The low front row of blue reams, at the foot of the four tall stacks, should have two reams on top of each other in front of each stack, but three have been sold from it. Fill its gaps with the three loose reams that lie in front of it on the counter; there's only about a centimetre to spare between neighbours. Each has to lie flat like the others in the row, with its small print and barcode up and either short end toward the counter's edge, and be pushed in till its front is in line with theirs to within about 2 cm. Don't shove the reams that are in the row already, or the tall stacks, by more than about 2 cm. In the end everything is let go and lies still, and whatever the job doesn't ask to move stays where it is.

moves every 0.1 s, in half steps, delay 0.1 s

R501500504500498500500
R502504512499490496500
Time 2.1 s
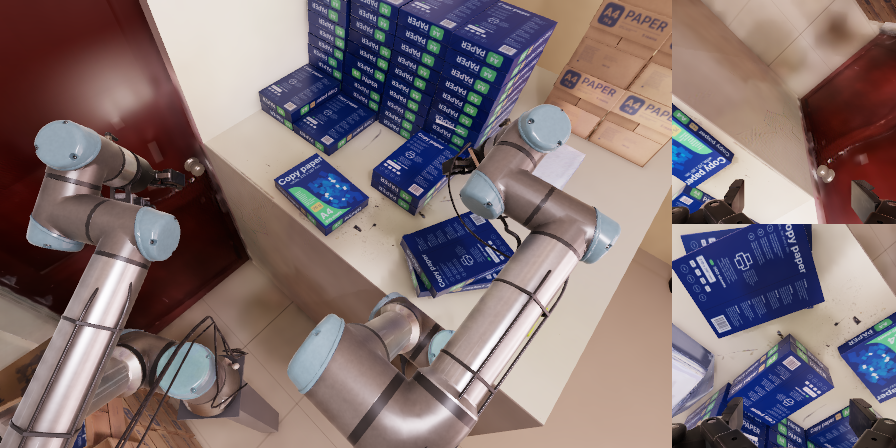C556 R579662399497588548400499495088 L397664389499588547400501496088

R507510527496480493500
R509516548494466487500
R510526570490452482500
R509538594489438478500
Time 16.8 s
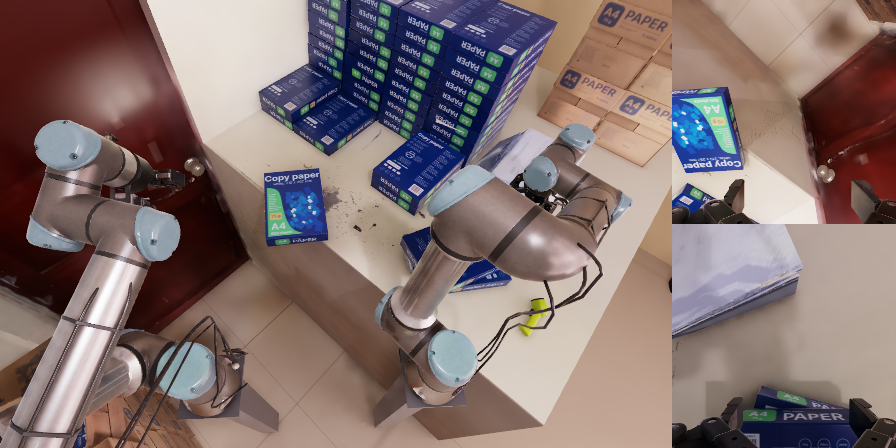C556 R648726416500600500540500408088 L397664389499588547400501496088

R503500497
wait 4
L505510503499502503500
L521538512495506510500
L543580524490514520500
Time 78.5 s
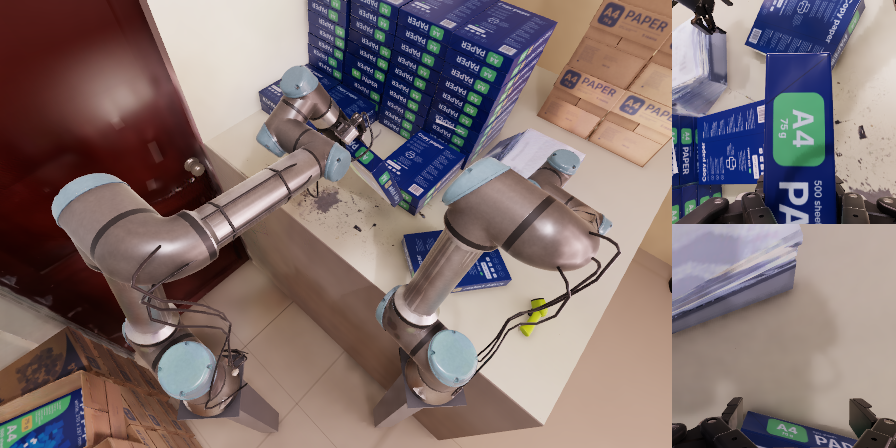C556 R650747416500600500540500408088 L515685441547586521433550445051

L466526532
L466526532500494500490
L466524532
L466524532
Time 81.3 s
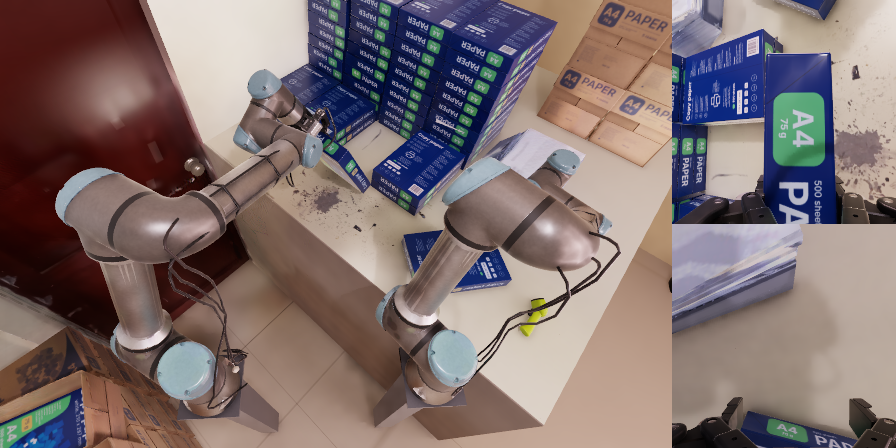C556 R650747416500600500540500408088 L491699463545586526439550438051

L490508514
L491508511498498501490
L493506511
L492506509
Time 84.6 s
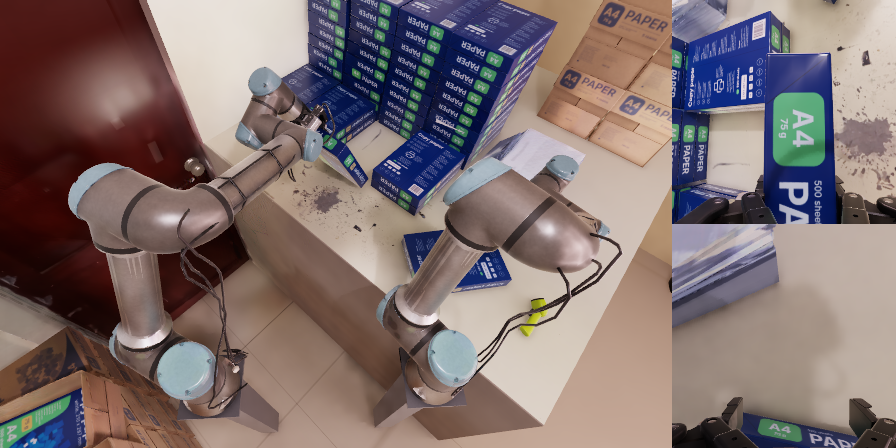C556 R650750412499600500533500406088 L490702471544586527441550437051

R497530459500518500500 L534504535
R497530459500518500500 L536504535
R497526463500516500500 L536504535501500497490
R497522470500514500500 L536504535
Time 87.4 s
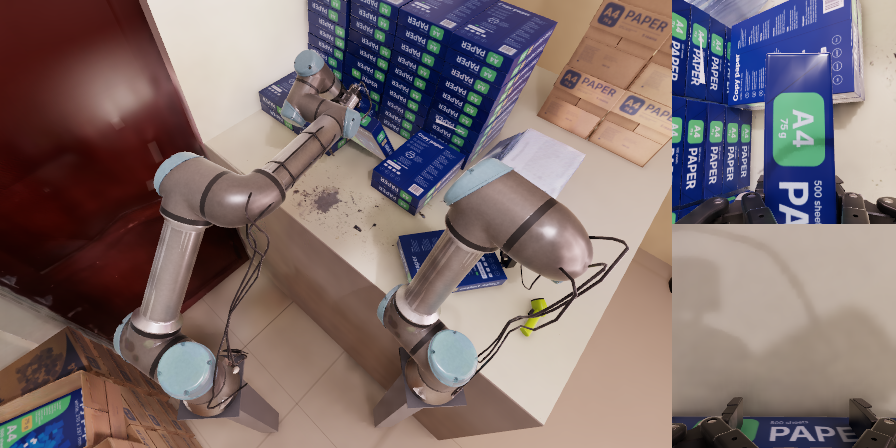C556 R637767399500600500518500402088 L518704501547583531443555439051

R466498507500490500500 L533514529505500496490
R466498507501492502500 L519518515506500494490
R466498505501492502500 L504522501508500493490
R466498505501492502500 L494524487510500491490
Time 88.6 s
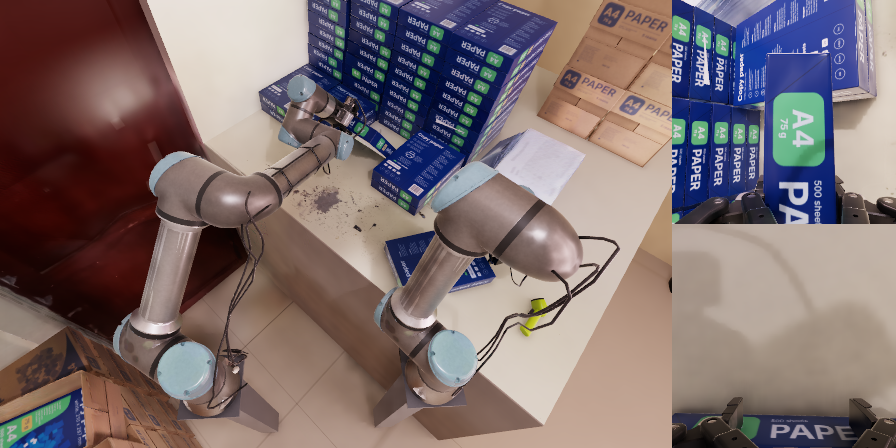C556 R626766401500600500528500404088 L517713499555574539449567446051

R464498499501492502500 L471522467511500488490
R464498499500494500500 L471524467513500487490
R465498496500494500500 L471526467513500487490
R465500496 L471526469513498487490
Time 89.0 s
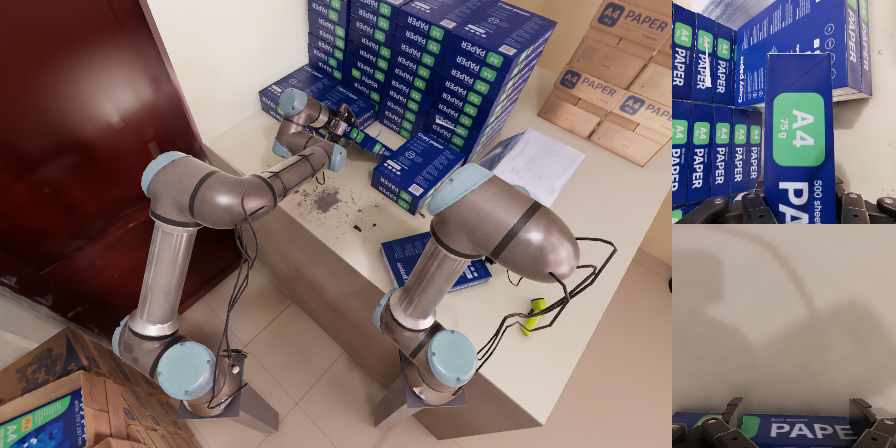C556 R622766401500600500531500405088 L514716496559569543452572449051

R467500494 L471528469513498487490
R466500492 L471530469513498487490
R466498492 L472530471513500487490
R465500490 L472532471515500487490
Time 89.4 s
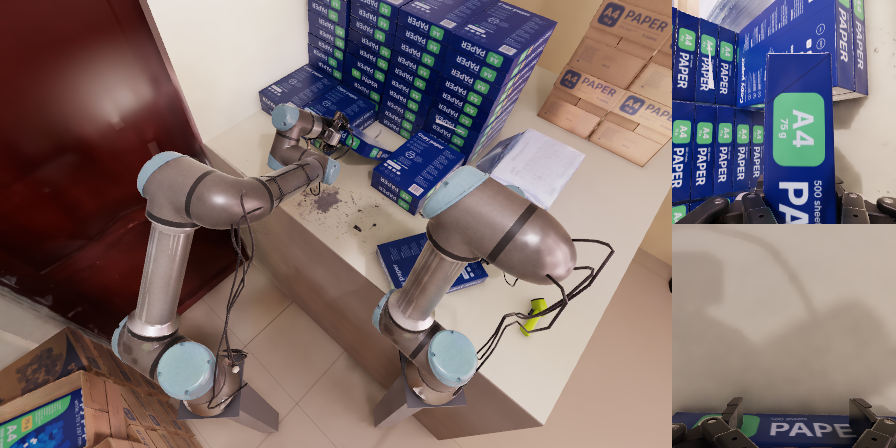C556 R619765401501600500532500405088 L511719493562564546456577453051

R465498488 L472532471515500487490
R465500488 L474534473515500487490
R465500488 L475536474514500485537
R467500488 L475538474514500485537
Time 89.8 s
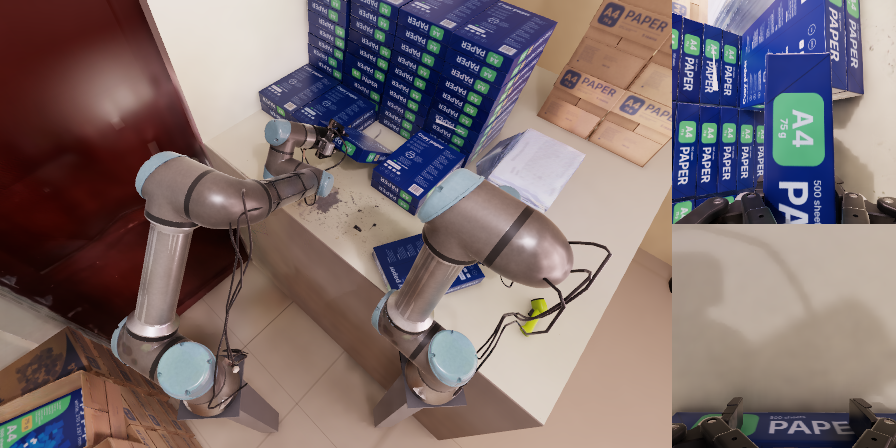C556 R615765400501600500532500405088 L508723489565556550461582459051

R467500488 L475538474514500485537
R467500488 L478542476510500491537
R467498488 L478552478504500494530
R465498488 L481556479502500499515
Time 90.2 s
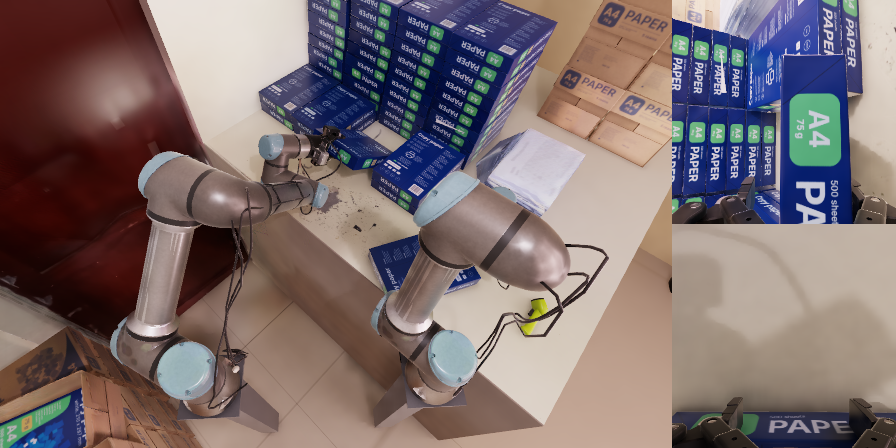C556 R612765398501600500532500405088 L505726487569549553466587464088

R465498488 L484558482
R467498488 L487560485
R467498488 L490562488
R467500488 L493562492
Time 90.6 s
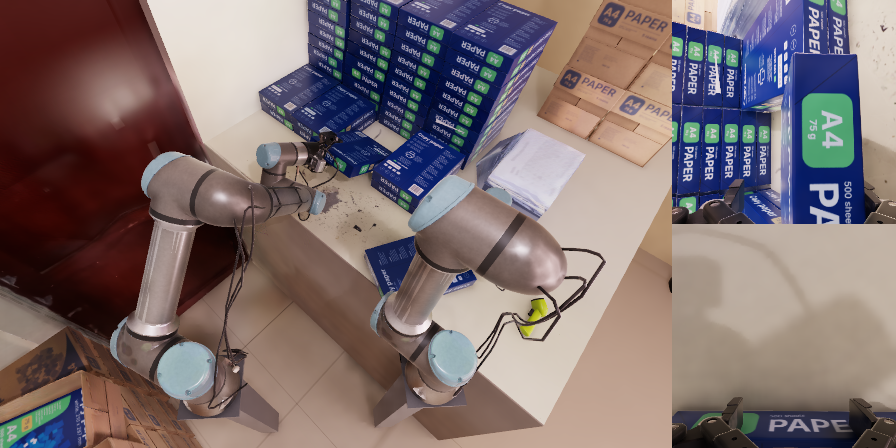C556 R609764397501600500532500405088 L504731485569548554466587465088

R467500488 L496564493
R467498488 L496564495
R467498488 L499564498
R465498488 L503562503
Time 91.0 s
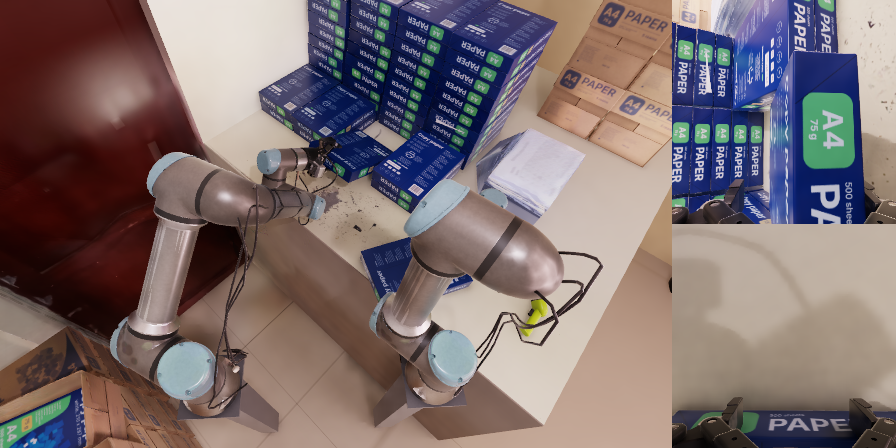C556 R605764396501600500532500405088 L503737485569548554466587465088

R467498488 L506560506
R467498488 L513554513
R467500488 L518548517
R467500488 L521546520
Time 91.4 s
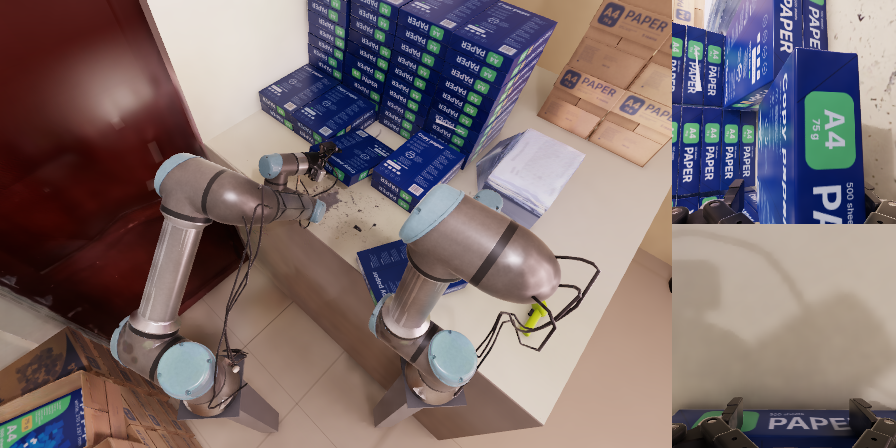C556 R602764395501600500532500405088 L504743486569548554466587465088

R467500488 L526540523
R465500488 L529536526
R465498488 L530534528
R467498488 L531532530
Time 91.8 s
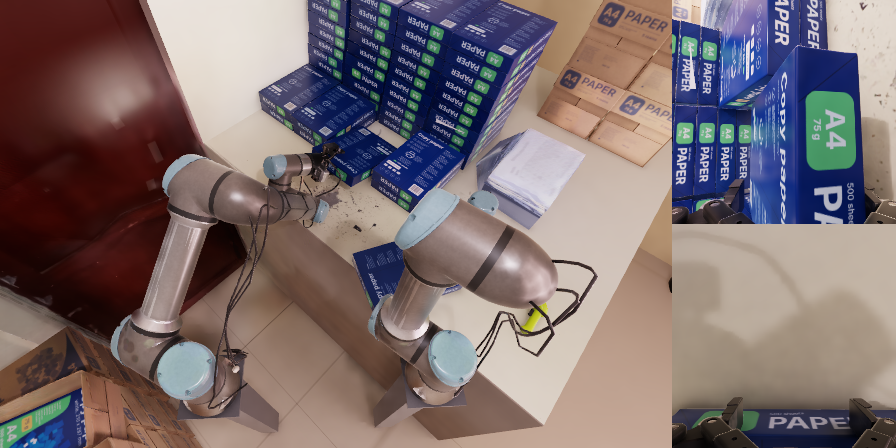C556 R598763394501600500532500405088 L507746489569548554466587465088

R467498488 L531530530
R467498488 L533530529
R474500491 L533530529
R481500493 L533530531
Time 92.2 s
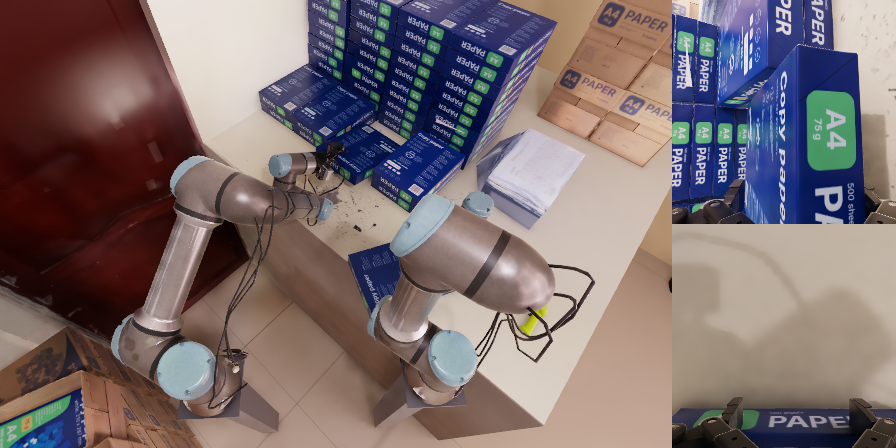C556 R594763392501600500532500405088 L511749493569548554466587465088

R488502495 L533530531
R499502498 L533530531
R510502499 L533530531
R517502501 L533530529
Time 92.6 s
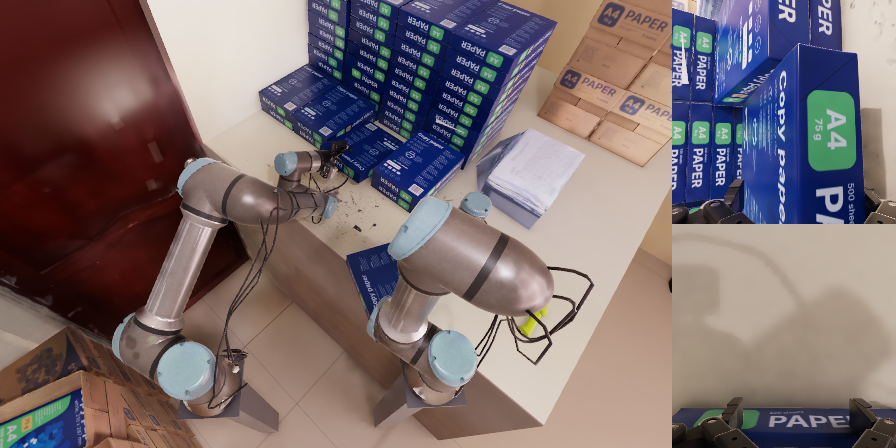C556 R593763392500600500532500405088 L514751497569548554466587465088

R525504500 L533530529
R531502505 L533528529
R533502506 L533528531
R538502507 L528526527
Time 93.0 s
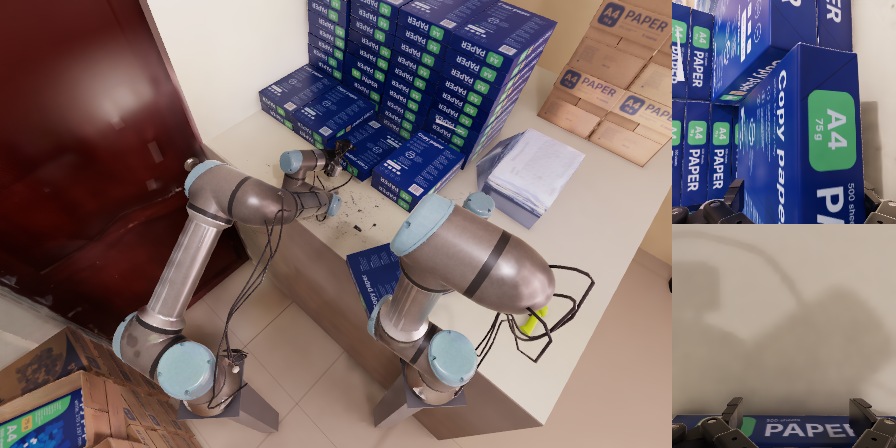C556 R596763392500600500532500405088 L519753502569548554466587465088

R542502507 L524524522
R547502508 L523522520
R549502508 L523518520
R549502509 L521516520
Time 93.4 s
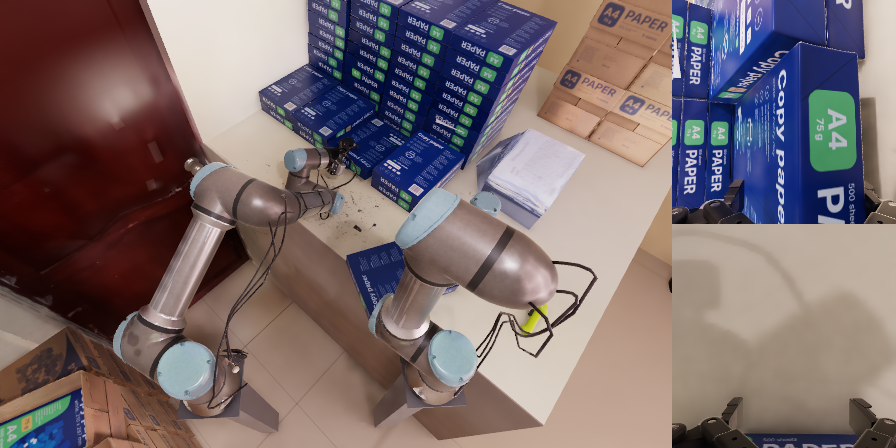C556 R600764393500600500532500405088 L521754504569548554466587465088

R551502509 L521514519
R551502509 L511512509
R551502509 L504512501
R551502509 L498512492
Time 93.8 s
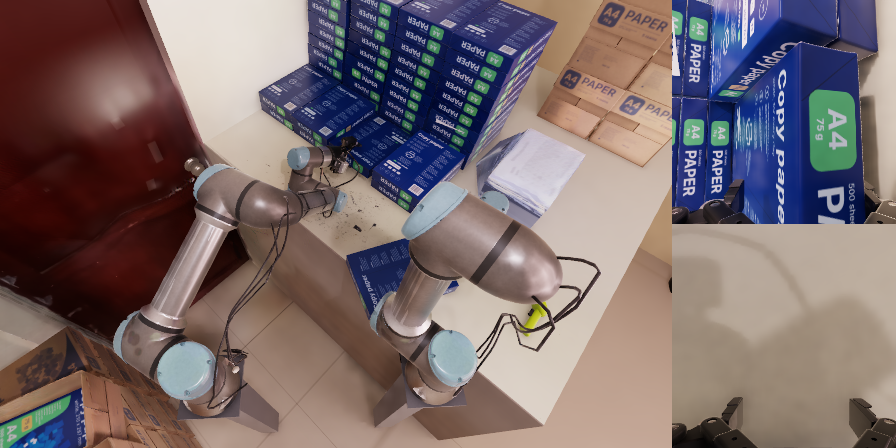C556 R607764394500600500532500405088 L523755507569548554466587465088

R551502509 L491512486
R551502509 L488512481
R551502509 L485508480
R551502507 L483502480
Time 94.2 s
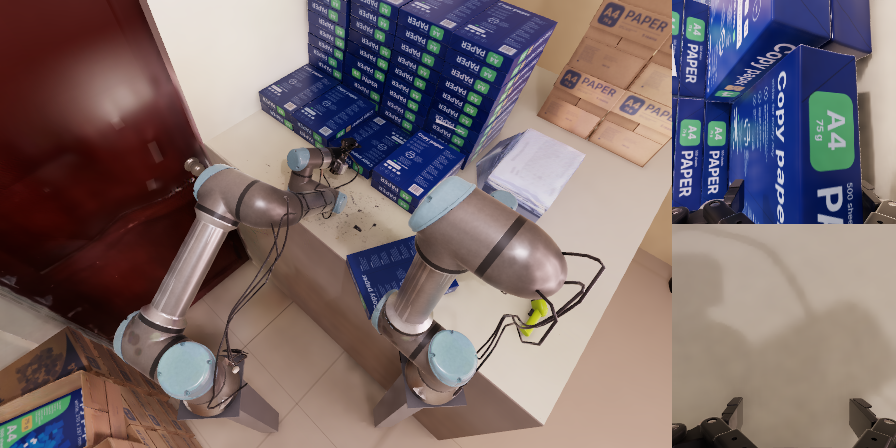C556 R612764395500600500532500405088 L523756506569549554466587465088

R551502507 L481502481
R546502506 L478502476
R542500506 L474500473
R537500505 L472498471
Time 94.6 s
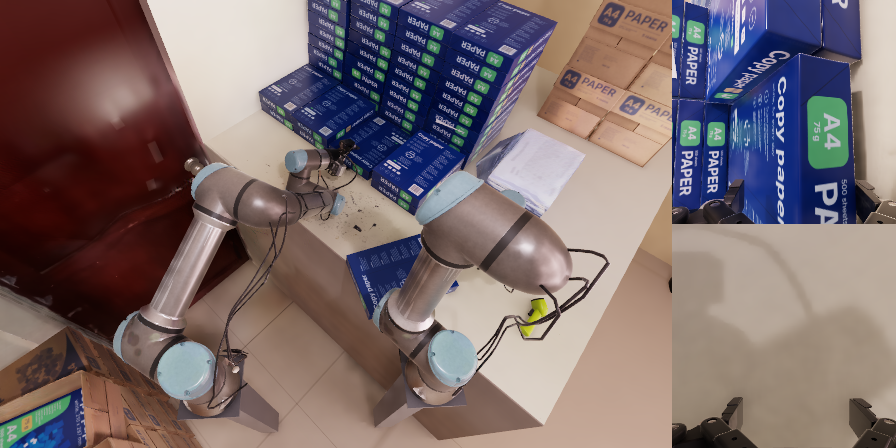C556 R618764396500600500532500405088 L521756504569549554466587465088

R529498505 L475498474
R525496505 L481498479
R520494504 L484506484
R525488505 L481502481
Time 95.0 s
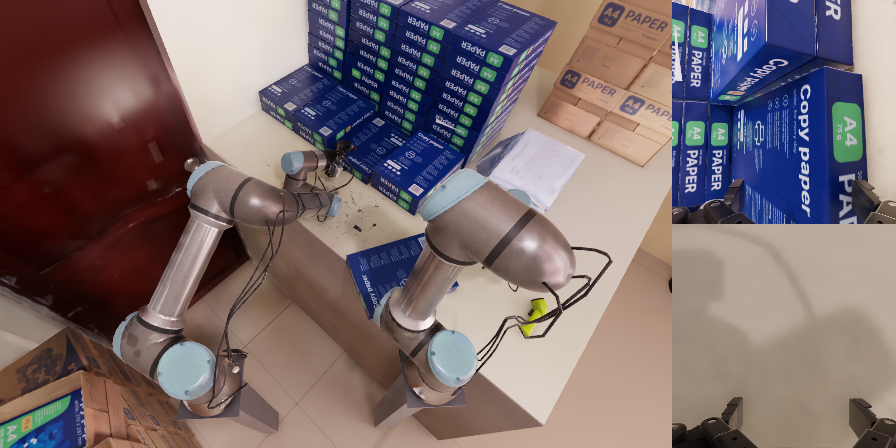C556 R621764396500600500532500405088 L518754501569548554466587465088

R529482505 L478496478
R535478505 L474490473
R537474505 L472488471
R540472506 L471486469
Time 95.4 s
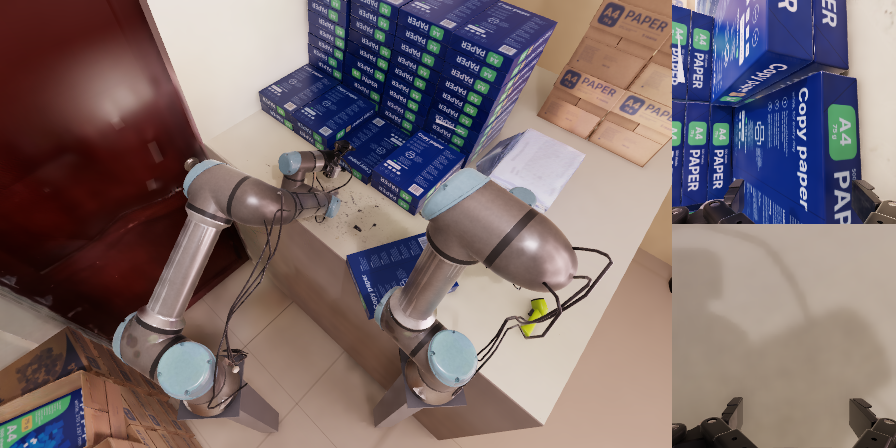C556 R625762397500600500532500405088 L516752498569548554466587465088

R542470506 L471484467
R533476504 L477490474
R522482503 L483498480
R513488502 L487504487
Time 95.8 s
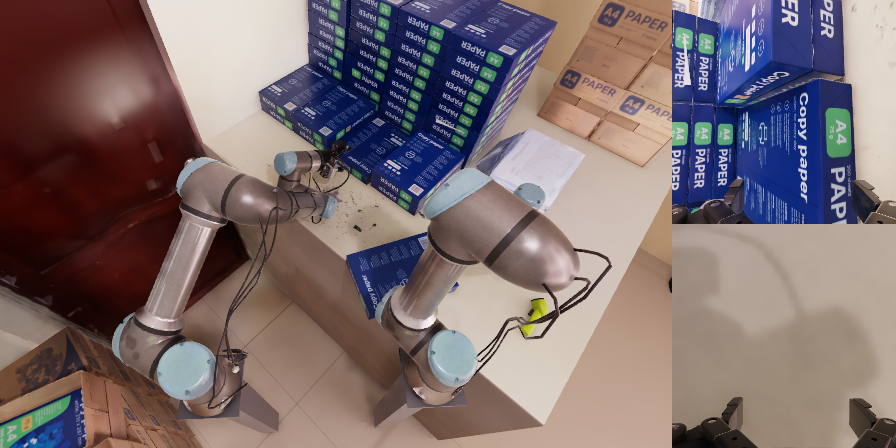C556 R629759397500600500532500405088 L514749496569548554466587465088

R507494502 L491508492
R504496501 L494510494
R504498501 L494512496
L496512495
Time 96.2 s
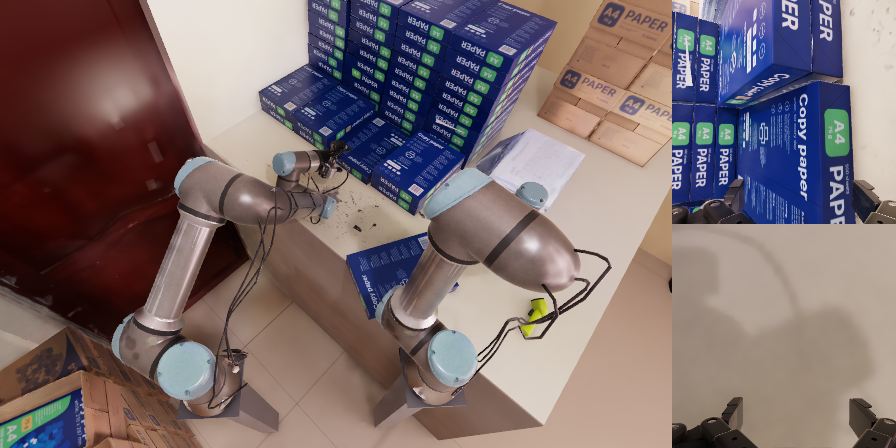C556 R630759397500600500532500405088 L513749495569548554466587465088

L497510497
L497506499
hold
hold
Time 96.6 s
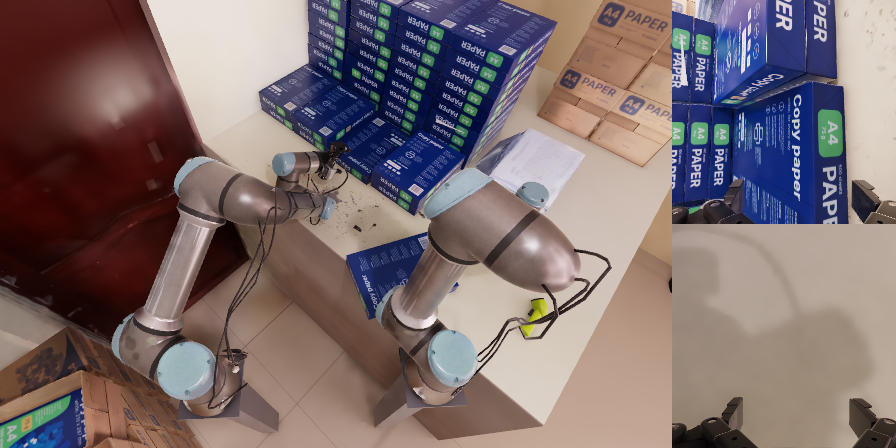C556 R630758397500600500532500405088 L512750494569549553466587464088

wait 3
L506498494
L516498470502502499500
L529498434504506499500
L544500389505510496500
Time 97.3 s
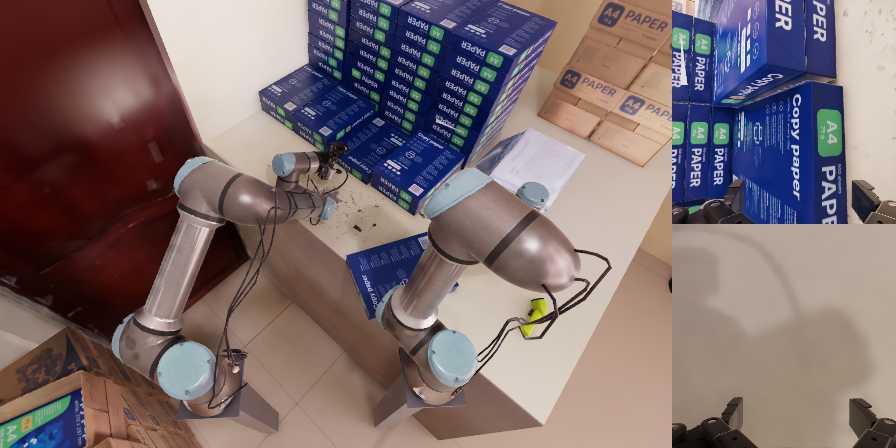C556 R630758397500600500532500405088 L512750493569549554465587464088

L554498342507516496500
L559494296508520493500
L556486255510522493500
L543488299506518494500
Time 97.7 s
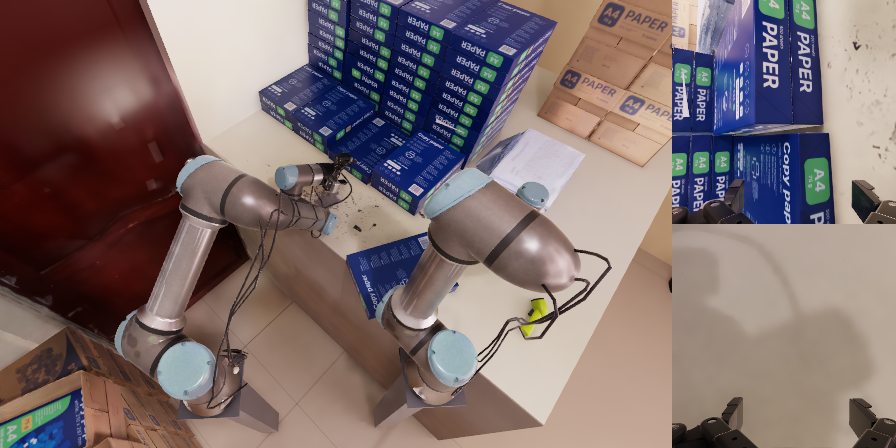C556 R630758397500600500532500405088 L519750473573546550465589469088

L532480278508520493500
L518472255508522493500
L503462222510524491500
L496466272508520493500
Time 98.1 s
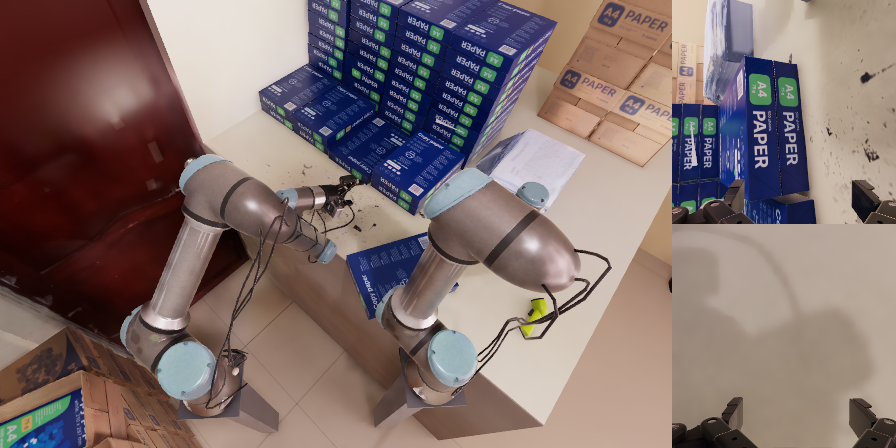C556 R630758397500600500532500405088 L523747445578542545465591476088

L480458261508522491500
L464450255508522491500
L447440242509524489500
L454450296506518492500
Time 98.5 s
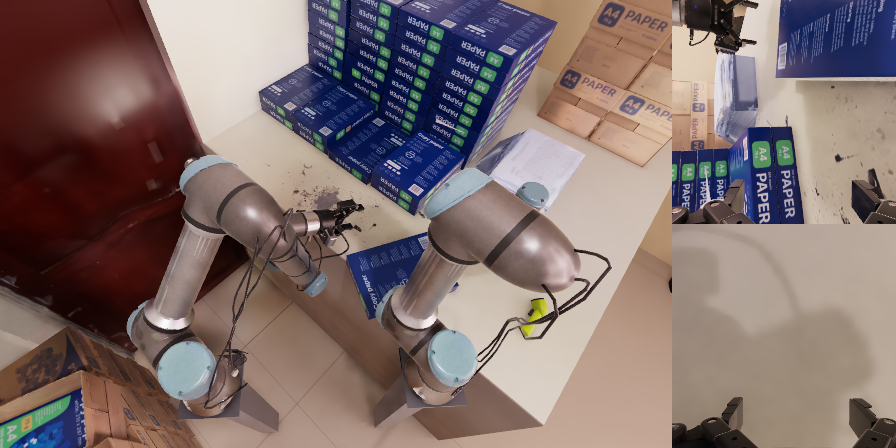C556 R630758397500600500532500405088 L521742420583538540466592481088

L443444302506518492500
L437442316506518492500
L432442327506516492500
L435446349504516492500
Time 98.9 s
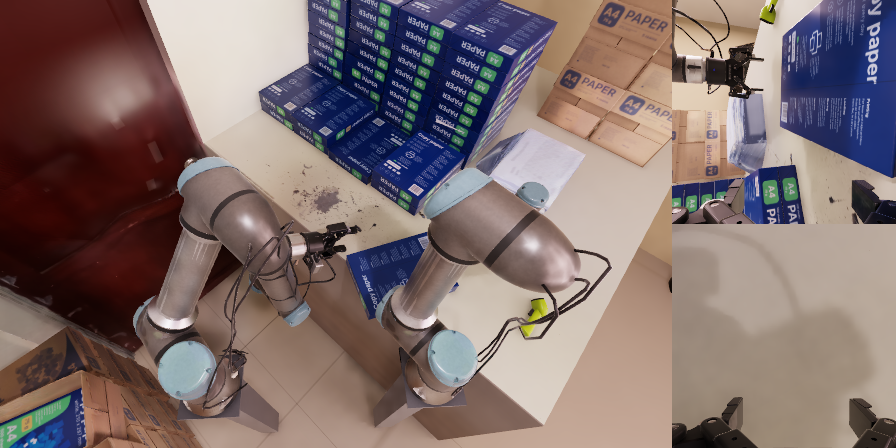C556 R630758397500600500532500405088 L515736395587534535469594487088

L448458384503512495500
L465472423501508496500
L479484454
L490492476
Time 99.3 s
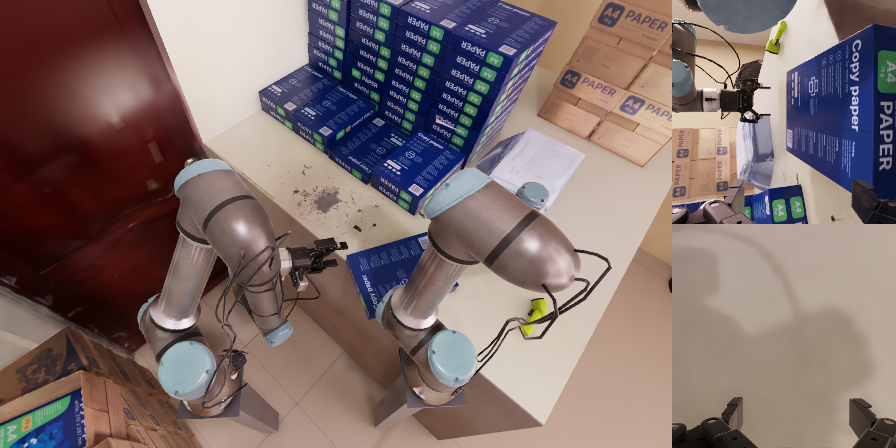C556 R630758397500600500532500405088 L508730380590531531470595490088

L494496487
L498498494
L499500496
hold
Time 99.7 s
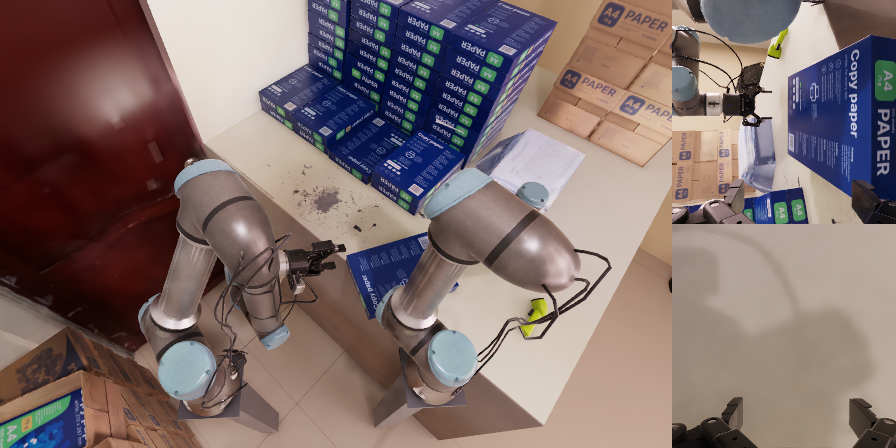C556 R630758397500600500532500405088 L507729378590531530471595490088

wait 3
L505512496
L508522493
L512534492
L512540492
L514544491
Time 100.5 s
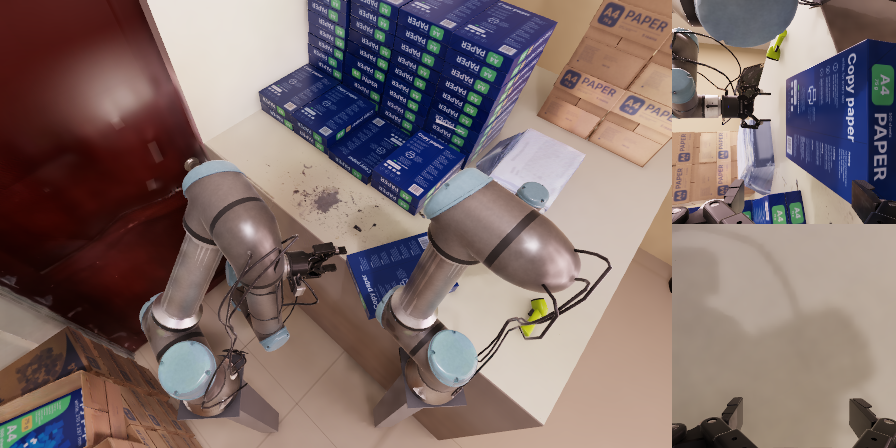C556 R630758397500600500532500405088 L508732377590531529471595490088

L514544491
L515546489
L515546489
L515546489
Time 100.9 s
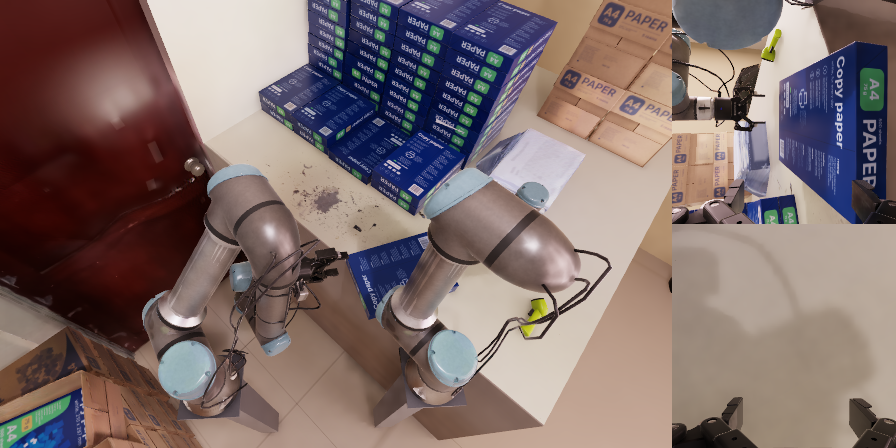C556 R630758397500600500532500405088 L510737375590531529471595490088

L515546489
L516546491
L516546491
L516546491
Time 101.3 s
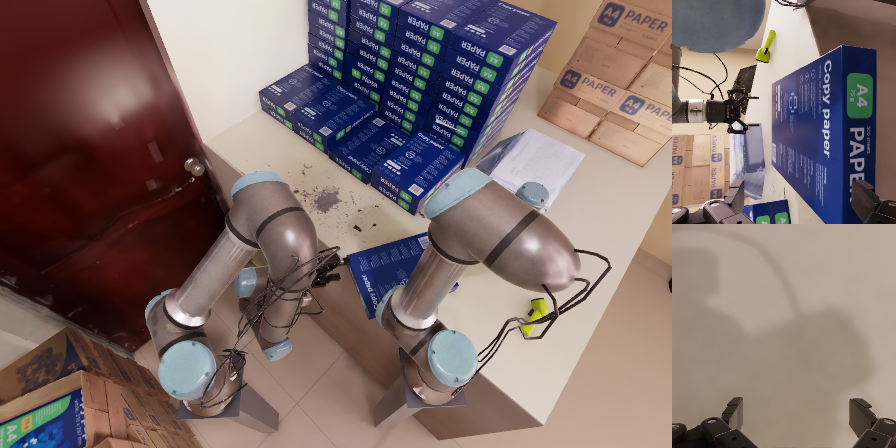C556 R630758397500600500532500405088 L511742374590531529471595490088

L515548489503498501500
L513548489
L513548489
L513546489
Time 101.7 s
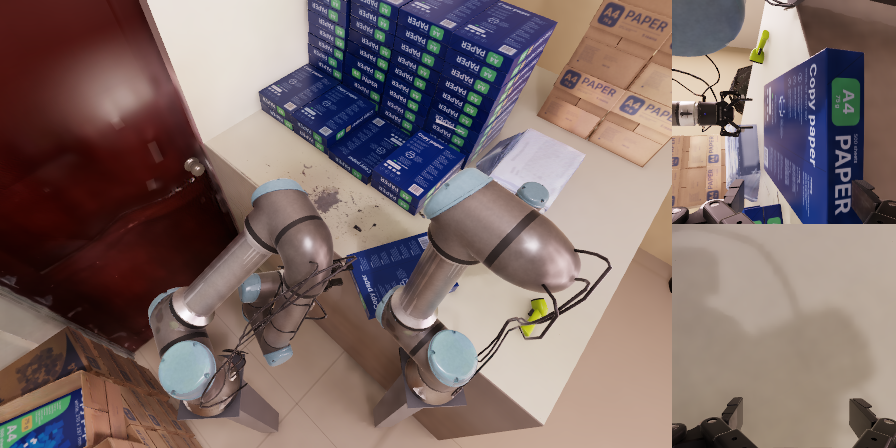C556 R630758397500600500532500405088 L513747372590531530471595490088

L515546489
L515546489
L515546489
L516546491
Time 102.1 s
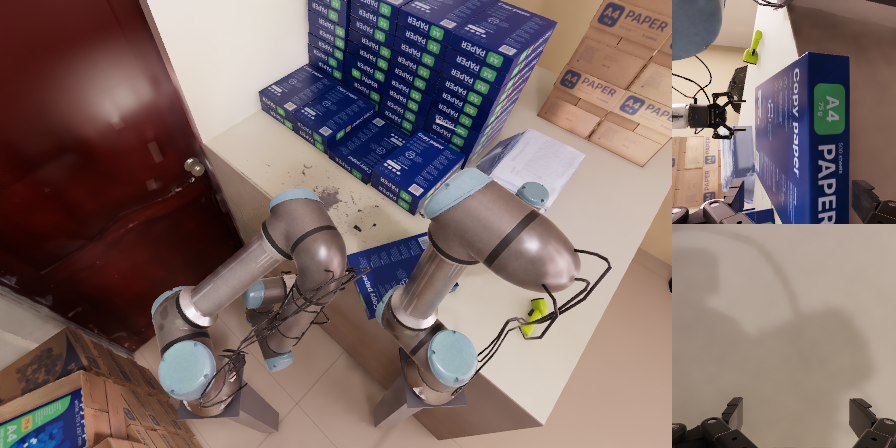C556 R630758397500600500532500405088 L515753371590531530470595491088

L516546491
L516546491
L518546490
L524540496
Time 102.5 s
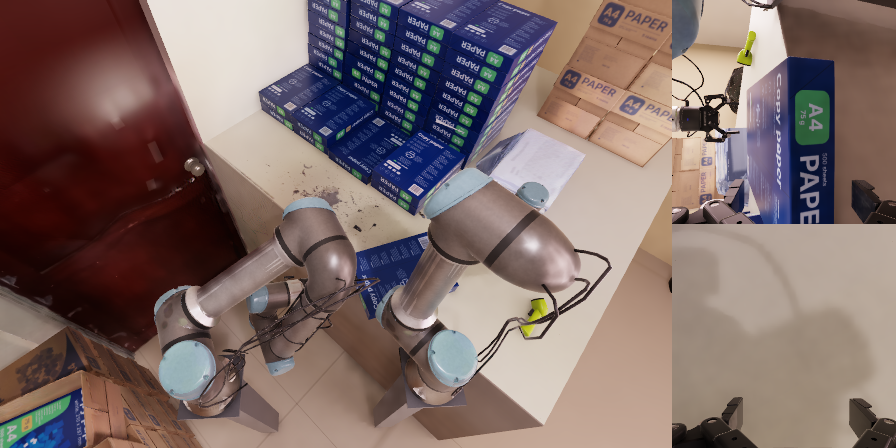C556 R630758397500600500532500405088 L517758370590531530470595491088

L532534500
L535528505
L540522508
L544516511
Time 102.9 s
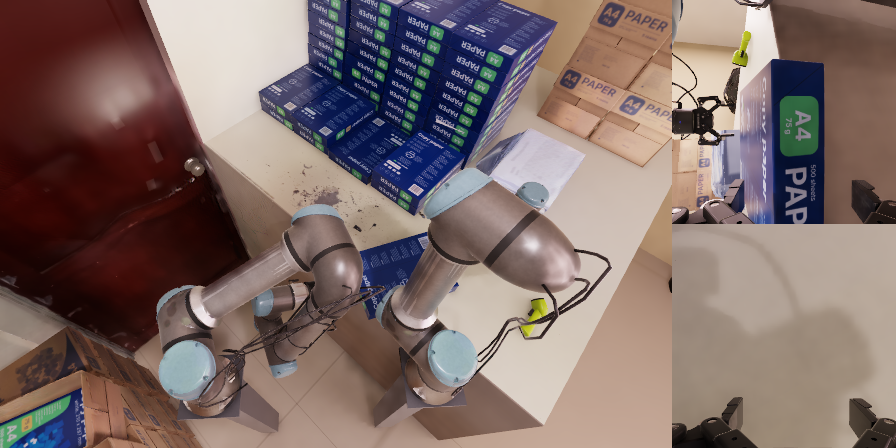C556 R630758397500600500532500405088 L521763369590531530471595491088

L545512515
L547506516
L548502518
L543502516
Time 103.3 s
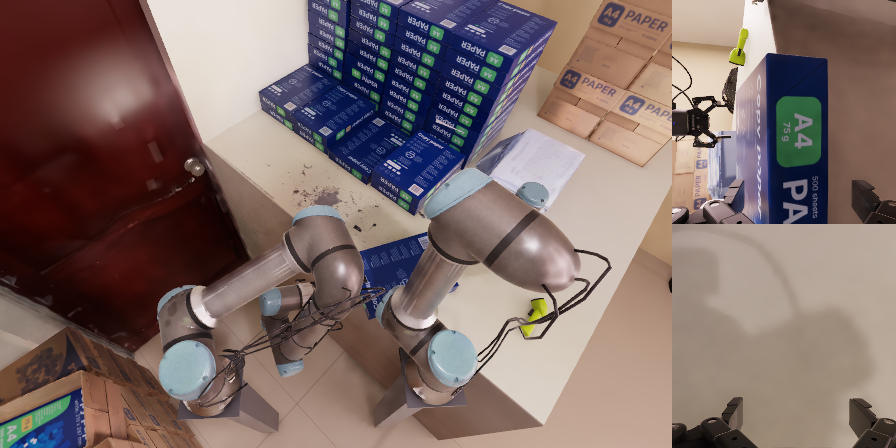C556 R630758397500600500532500405088 L525764370590531530470595490088

L536500514
L531500511
L522498510500500500460
L515498508500500500460
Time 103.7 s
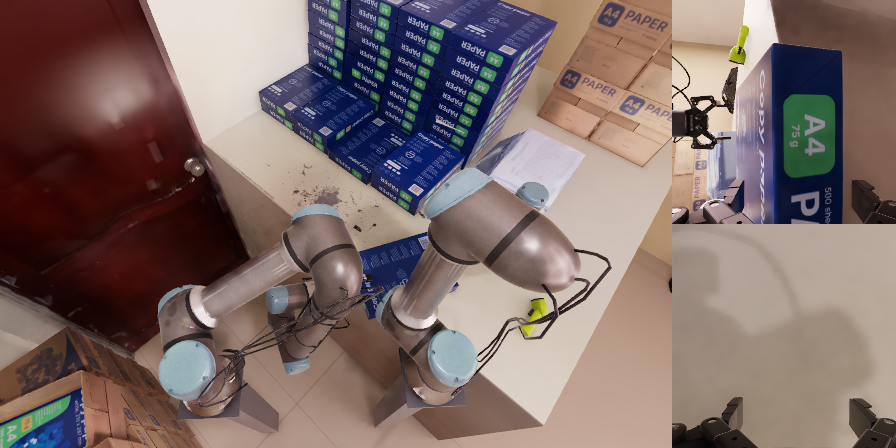C556 R630758397500600500532500405088 L530765372590531530470595490088

L510498505500500500460
L506498504
L504496505500500500460
L501494504500500500460
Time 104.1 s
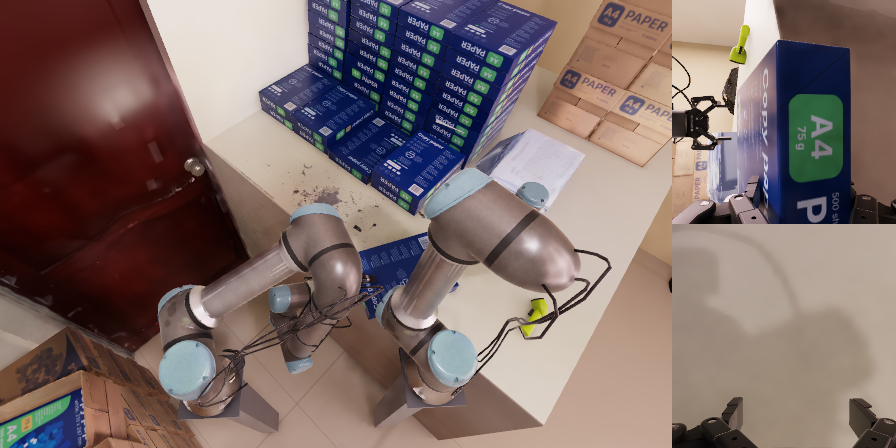C556 R630758397500600500532500405088 L531764372590531530470595490064

L501482504500500500460
L501470502502500499460
L499460503
L498452501
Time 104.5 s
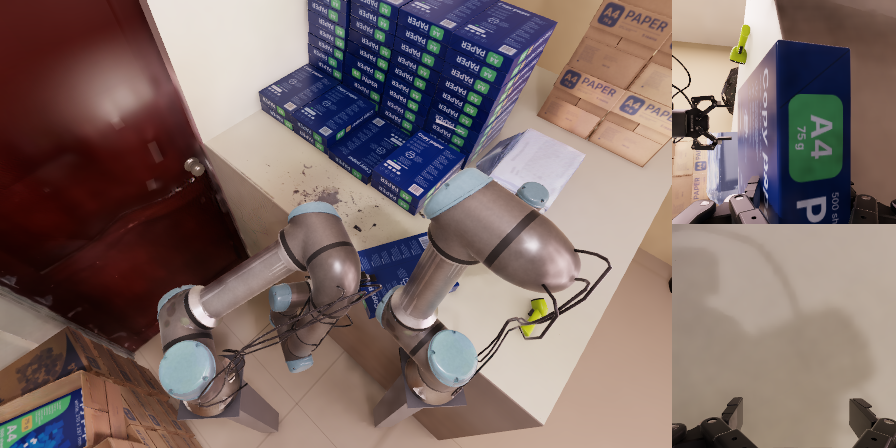C556 R630758397500600500532500405088 L531763373590532530470595490063

L498450501501500497460
L498448501501500497460
L498448501501500497460
L498448501499500498460
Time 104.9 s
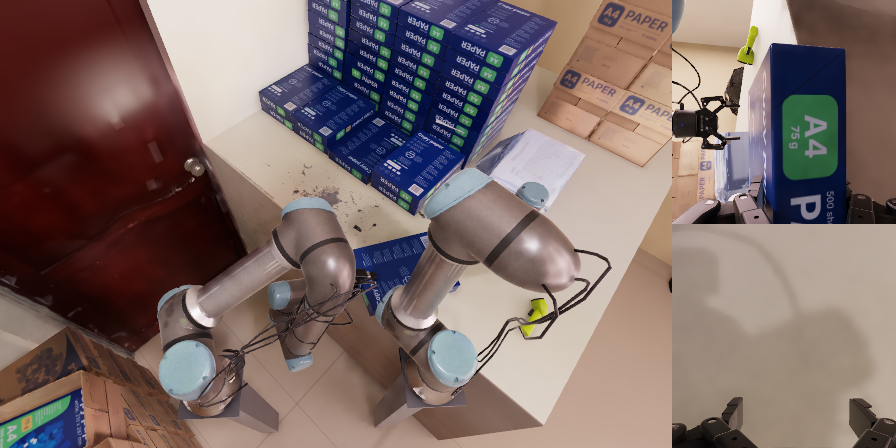C556 R630758397500600500532500405088 L531758373590531530470595491059

L498448501500500500460
L498446501501500502460
L498446501499498504460
L498448501499498504460
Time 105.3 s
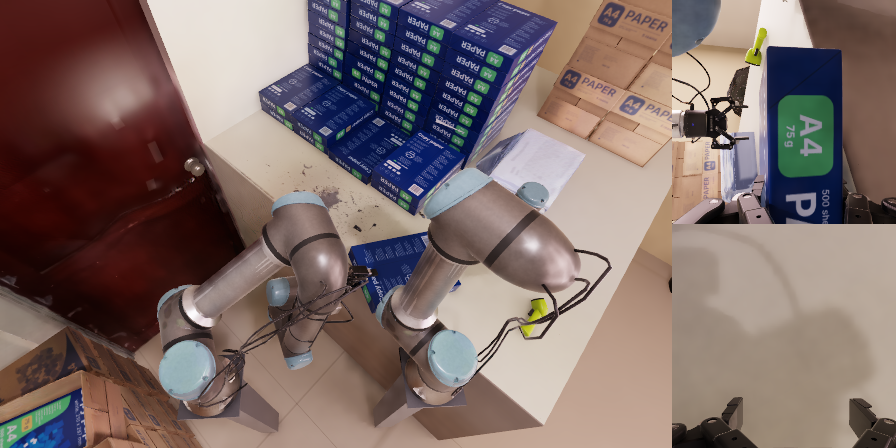C556 R630758397500600500532500405088 L531752372590531530470595491055

L499448503498498507460
L500448500497500509460
L500448500495500512460
L500448500496500514460
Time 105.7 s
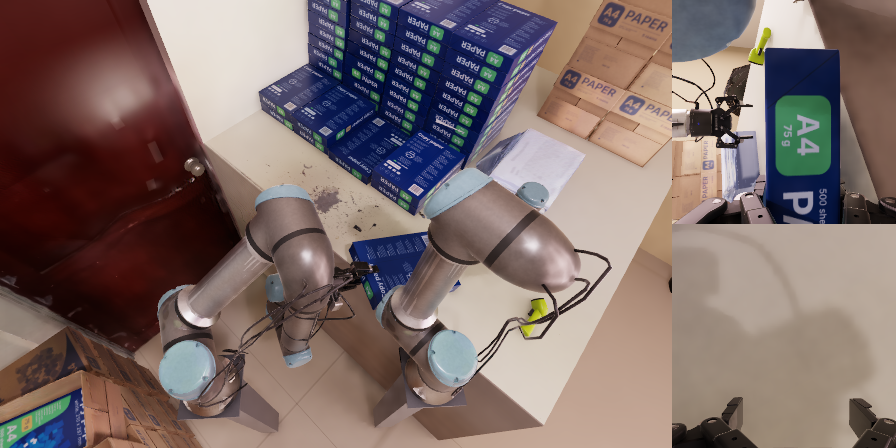C556 R630758397500600500532500405088 L531745373589535530467594489052

L500448500496500514490
L500448500496500514490
L501448502496500514490
L501448502497500516490
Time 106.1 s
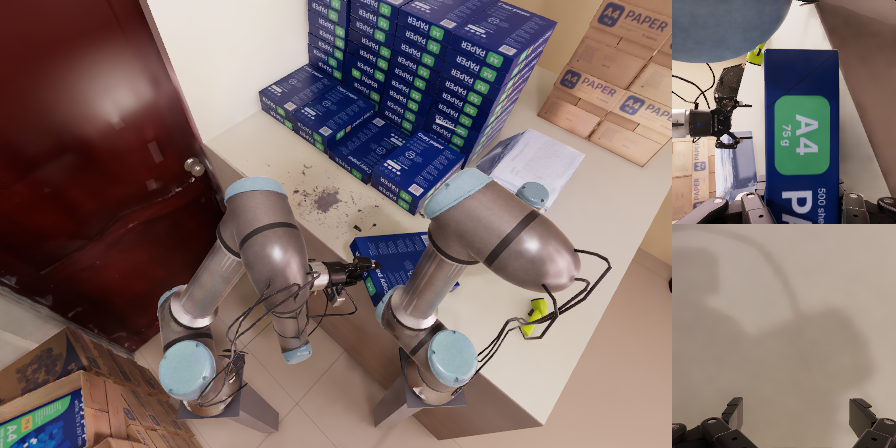C556 R630758397500600500532500405088 L532740373587540529462592488051

L501448502495500516490
L503448501495500516490
L503448501495500518490
L505448503495500518490
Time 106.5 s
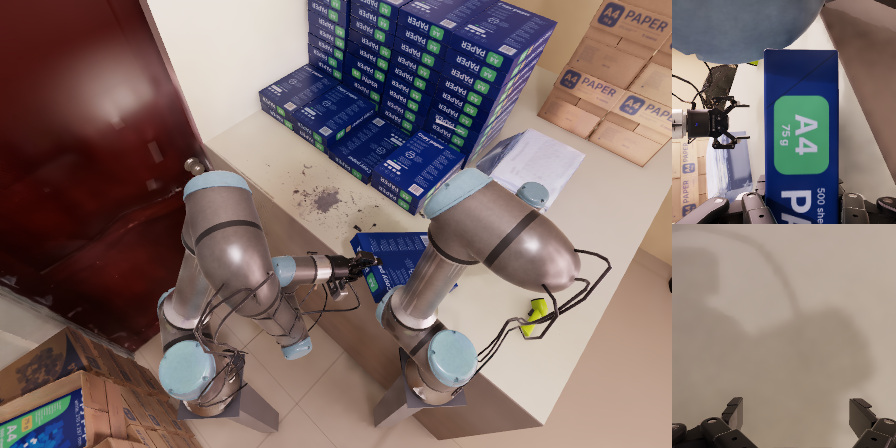C556 R630758397500600500532500405088 L532734373583548528454588485050

L508446504495500518490
L509446503493500519490
L510446505493500519490
L514448506493500519490
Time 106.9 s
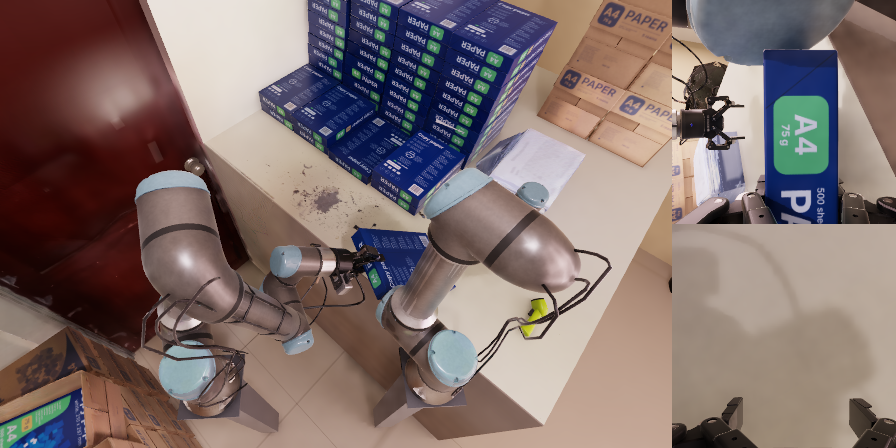C556 R630758397500600500532500405088 L533728373579556526447583483050

L517448507493500519490
L521450508495500518490
L524452509495500518490
L528452508495500518490
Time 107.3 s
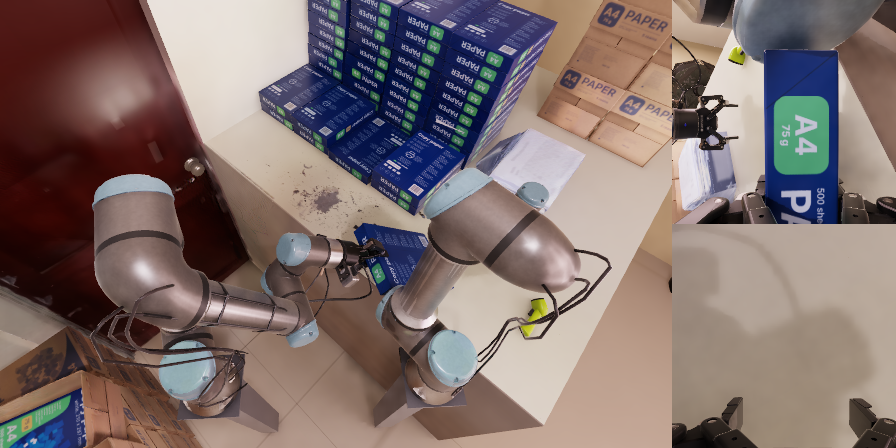C556 R630758397500600500532500405088 L534724374574562525441578480050

L530452509495500516490
L532452509495500516490
L533454511495500516490
L535454510495500516490
